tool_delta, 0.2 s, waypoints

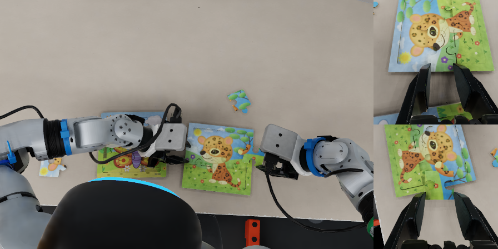R 156 629 136, -55 82 18, 33 2 94, 38. L -3 658 152, 74 66 -9, -12 -1 -99, 29. Camera 672, 0 95 31, 100 0 0

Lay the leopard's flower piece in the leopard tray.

R508495515505499491496 L489503500500496498501
